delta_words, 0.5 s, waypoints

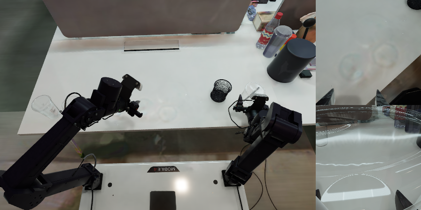R 442 792 483, 9 14 99, 99 5 -10, 75. L -108 597 363, 40 70 59, 78 8 -62, 44. Camera 866, -2 87 49, 100 2 0

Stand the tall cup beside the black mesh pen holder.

R left 4 down 2 ccw 1 open 12 L right 0 tipaway 0 close 1
